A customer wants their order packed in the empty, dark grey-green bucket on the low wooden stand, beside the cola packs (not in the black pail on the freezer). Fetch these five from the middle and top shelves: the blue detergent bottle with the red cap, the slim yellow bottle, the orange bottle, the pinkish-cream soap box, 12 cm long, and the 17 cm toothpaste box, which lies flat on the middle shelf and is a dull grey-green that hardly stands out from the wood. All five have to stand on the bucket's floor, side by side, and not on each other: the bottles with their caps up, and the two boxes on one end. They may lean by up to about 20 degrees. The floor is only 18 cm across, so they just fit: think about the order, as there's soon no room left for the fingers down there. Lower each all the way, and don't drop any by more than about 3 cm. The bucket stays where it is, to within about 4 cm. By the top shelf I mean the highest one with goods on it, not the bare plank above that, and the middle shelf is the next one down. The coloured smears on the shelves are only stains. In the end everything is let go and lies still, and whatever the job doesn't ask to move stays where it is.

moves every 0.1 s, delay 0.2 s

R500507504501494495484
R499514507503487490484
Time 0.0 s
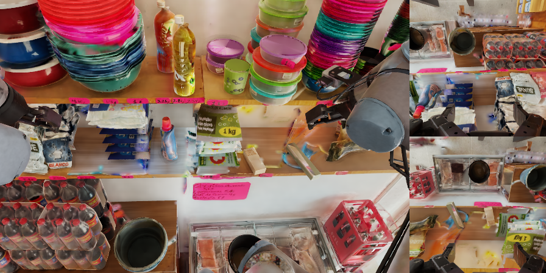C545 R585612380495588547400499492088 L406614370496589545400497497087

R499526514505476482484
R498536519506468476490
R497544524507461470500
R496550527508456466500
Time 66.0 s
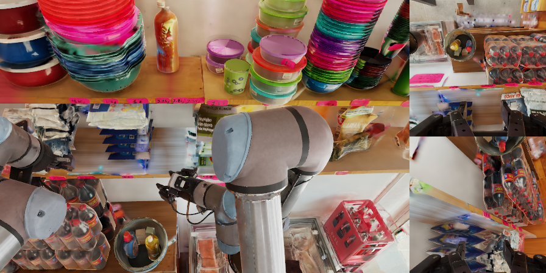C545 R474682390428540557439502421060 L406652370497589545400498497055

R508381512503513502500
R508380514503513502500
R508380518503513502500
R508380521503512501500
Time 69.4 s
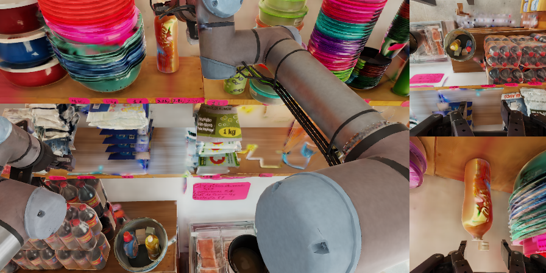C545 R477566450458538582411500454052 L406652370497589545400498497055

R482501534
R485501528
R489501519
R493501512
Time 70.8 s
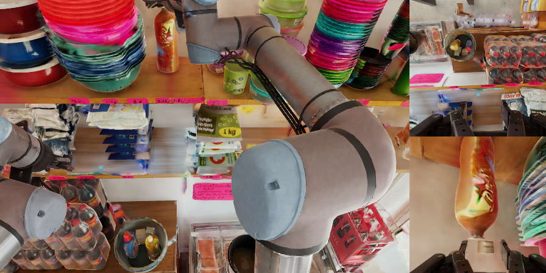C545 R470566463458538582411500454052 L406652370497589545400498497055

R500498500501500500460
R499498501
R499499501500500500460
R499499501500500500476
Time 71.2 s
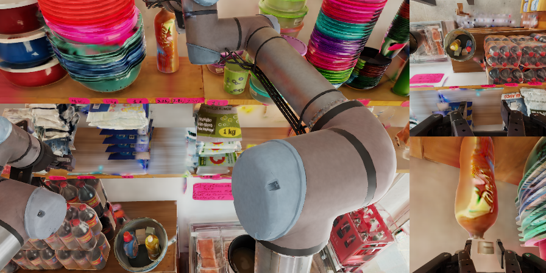C545 R471566463458538582411500454025 L406652370497589545400498497055

R499499501500500500476
R499499501500500500476
hold
hold
hold
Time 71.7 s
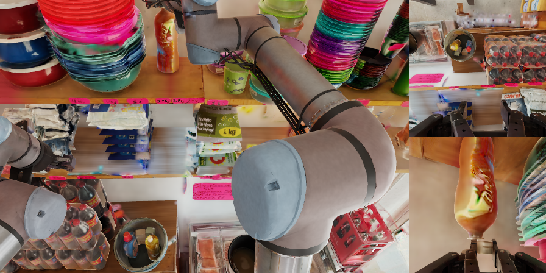C545 R470566463458538582411500454024 L406652370497589545400498497055

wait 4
R502494491
R503488482
R507488460
R510489440
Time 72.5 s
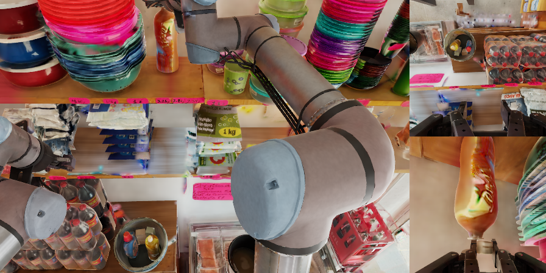C545 R470566462458538582411500454024 L406652370497589545400498497055

R514494419
R517496403
R518498393
R519500387
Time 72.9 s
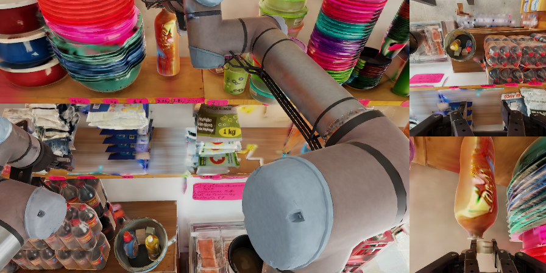C545 R473563447458538582411500454024 L406652370497589545400498497055

R520501385
R520501384
R517508392
R513516400
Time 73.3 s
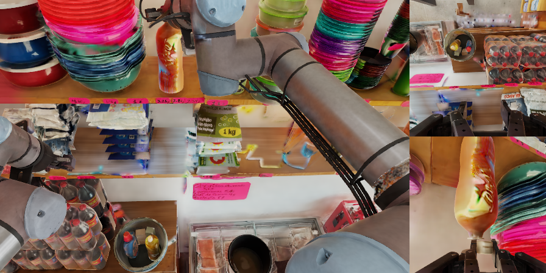C545 R478562421458537582411500454024 L406652370497589545400498497055

R504537414500499500490
R496555425500498500490
R486575440500497500490
R479590452500496500490
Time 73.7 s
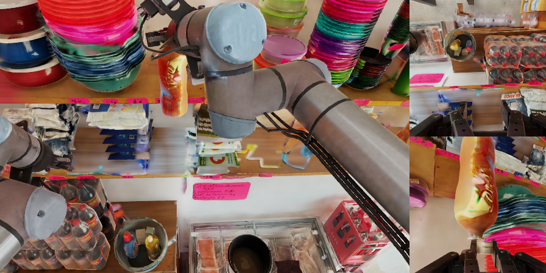C545 R481567397457538582411500454024 L406652370497589545400498497055

R473601464500496500490
R470607472500496500490
R467611479500496500490
R466614483500495500490
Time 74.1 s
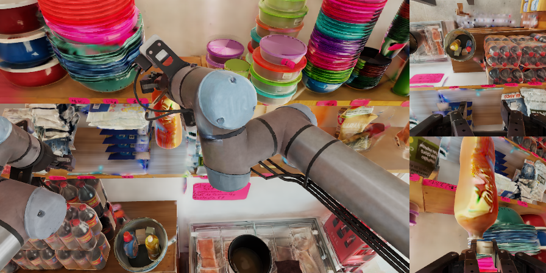C545 R476589386455537581413500451024 L406652370497589545400498497055

R466614486500495500490
R466615488500495500490
R466615490500495500490
R467615491500496500490
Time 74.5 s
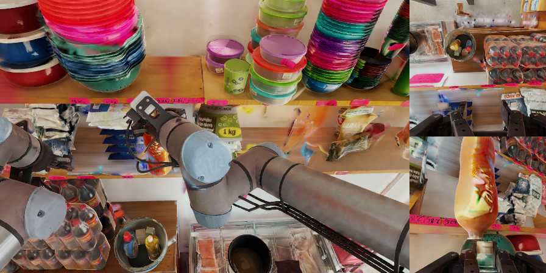C545 R468616383451537579415500448024 L406652370497589545400498497055

R467615491500496500490
R467615491500495500490
R468616491500495499490
R468616491499495499490
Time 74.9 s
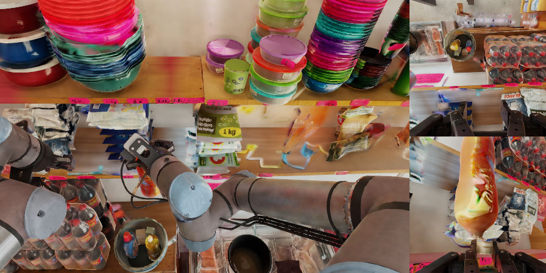C545 R459643381448537577417500445024 L406652370497589545400498497055

R469616491499495499490
R469616491499495500490
R470616491500495500490
R470616491500495500490
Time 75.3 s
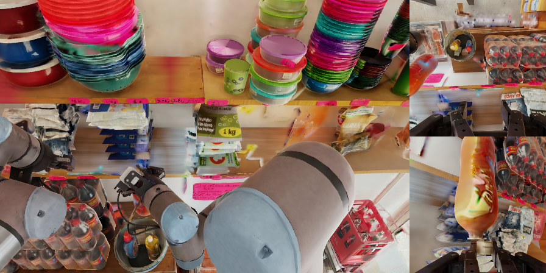C545 R451671379445538575419500441024 L406652370497589545400498497055

R471617491500495500490
R472617491500495500490
R474617492500495500490
R475617492500494500490
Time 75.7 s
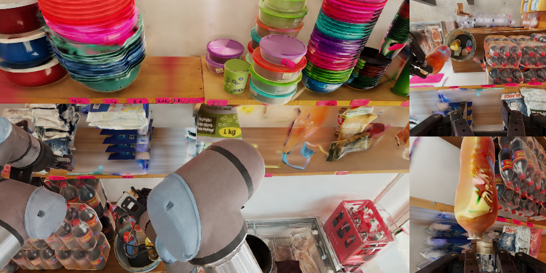C545 R444698377442538572422500438024 L406652370497589545400498497055

R477615493500495500490
R479612494500495500490
R485600496500496500490
R489587497500496500490
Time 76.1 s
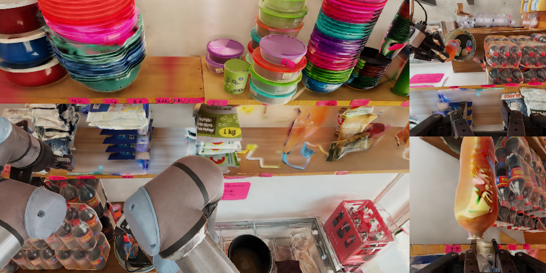C545 R437726376439538570425500434024 L406652370497589545400498497055

R494570499500497500490
R498556501
R500538501
R501524502
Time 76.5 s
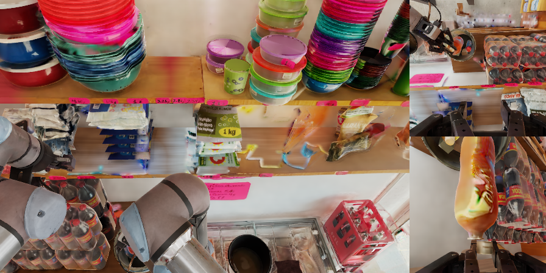C545 R434746375437538568427500432024 L406652370497589545400498497055

R502513501
R501507501
R502503501
R501502501
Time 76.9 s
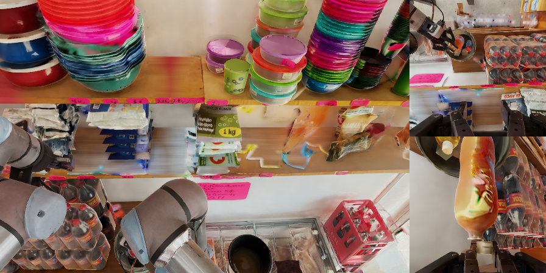C545 R434752375437538568427500432024 L406652370497589545400498497055

hold
hold
hold
hold
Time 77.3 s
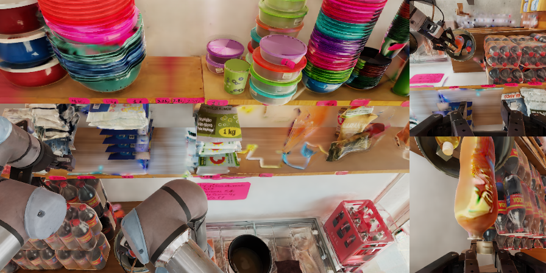C545 R435752376437538568427500432024 L406652370497589545400498497055

hold
R500512501
R499525503
R499545506
R498560509
R498572510
R498579511
R498580511
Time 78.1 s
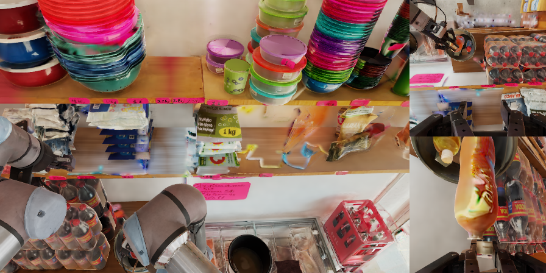C545 R434761377437538568427500432024 L406652370497589545400498497055

R499579510
R499572509
R499566508
R499557507
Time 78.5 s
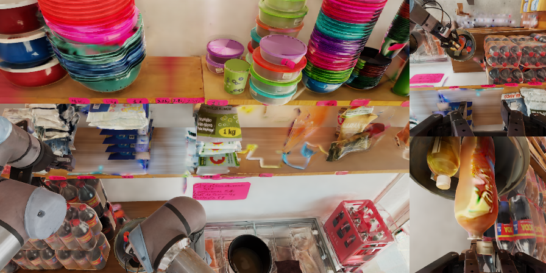C545 R434782380437537568427500432024 L406652370497589545400498497055

R499549506
R499541505
R499535505
R499530504
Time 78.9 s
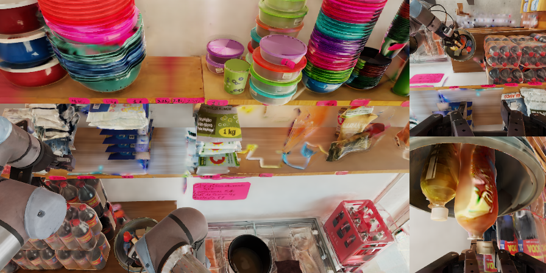C545 R433796382437537568427500432024 L406652370497589545400498497055

R499526503
R500522503
R500519502
R500513502
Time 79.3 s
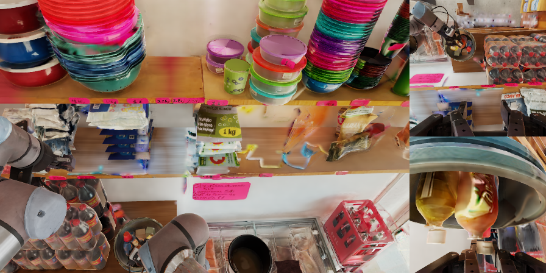C545 R433802383437537568427500432024 L406652370497589545400498497055

R500509501
R500505500
R500503500
hold
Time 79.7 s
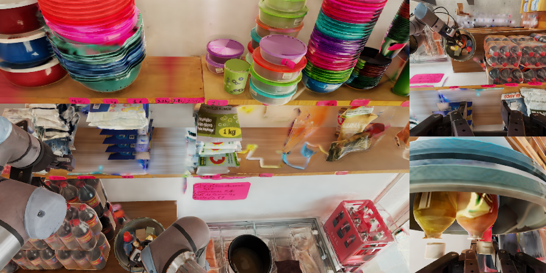C545 R433805383437537568427500432024 L406652370497589545400498497055

hold
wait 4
R500500500500500500518
R500499500500500500518
R500499500500500500518
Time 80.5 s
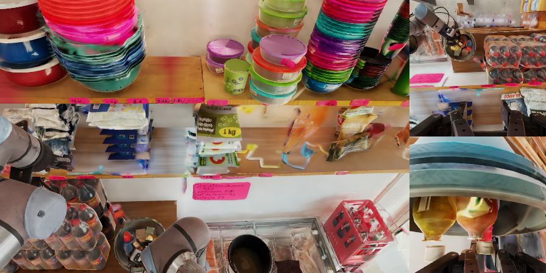C545 R433806383437538568427500432024 L406652370497589545400498497055

R500499500500500500518
R500499500500500500515
hold
hold
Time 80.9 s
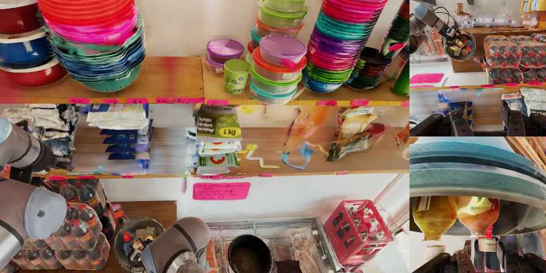C545 R433806383437538568427500432042 L406652370497589545400498497055

R507494491
R515487482
R523475474
R527464468
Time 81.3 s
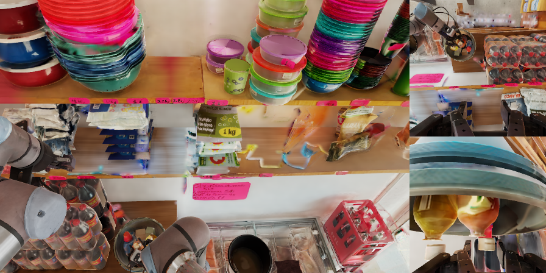C545 R434805382437538568427500432042 L406652370497589545400498497055

R529446466
R530432465
R528426467
R525424470
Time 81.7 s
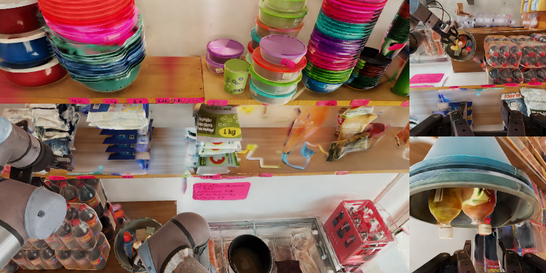C545 R441795375437538568427500432042 L406652370497589545400498497055

R521433475
R518442479
R512459485
R508474490
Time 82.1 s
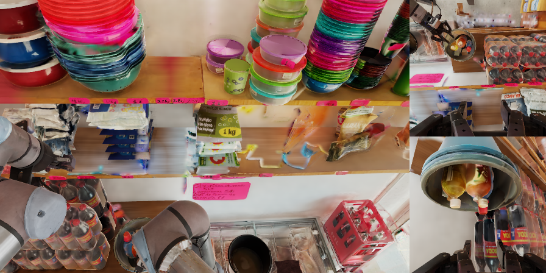C545 R447778369437538568427500432042 L406652370497589545400498497055

R504486494
R502494497
R500497498
hold
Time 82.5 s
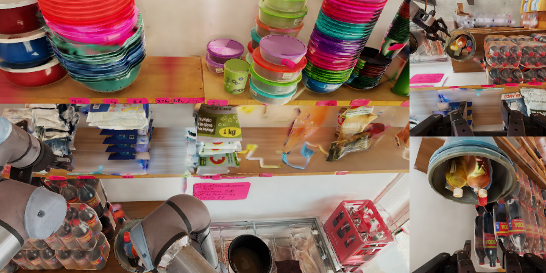C545 R449772366437538568427500432042 L406652370497589545400498497055

hold
hold
hold
hold
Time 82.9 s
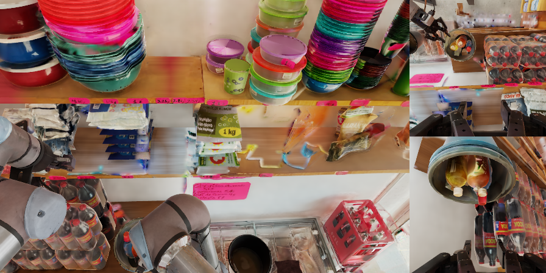C545 R449771366437538568427500432042 L406652370497589545400498497055

hold
hold
hold
hold
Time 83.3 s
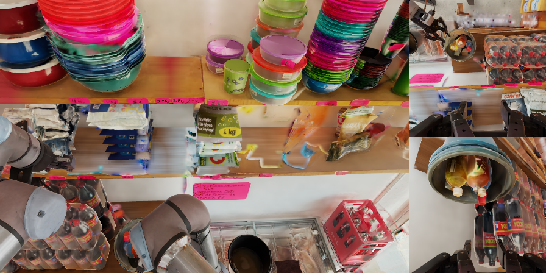C545 R449771366437538568427500432042 L406652370497589545400498497055

hold
hold
hold
hold
